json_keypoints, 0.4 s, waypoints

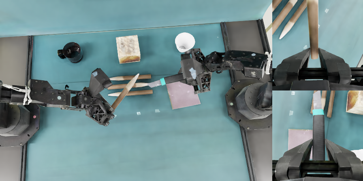R 100 -186 131, 8 54 -84, 97 15 18, 26. L 1 79 118, 0 -56 -83, -77 -53 36, 16. Camera -184 -9 965, 28 -1 -96, -7 -100 -1
{"right": {"points": [90.2, -250.4, 231.8, 77.4, -189.4, 126.8, 121.8, -182.7, 135.2]}, "left": {"points": [0.2, 147.1, 217.4, -13.3, 69.9, 124.8, 14.4, 88.8, 111.9]}}

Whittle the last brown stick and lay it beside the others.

{"right": {"points": [106.6, -278.8, 193.7, 83.2, -218.9, 91.9, 102.3, -212.9, 93.0]}, "left": {"points": [27.8, 106.6, 204.6, 20.2, 73.8, 89.0, 38.7, 81.3, 87.4]}}
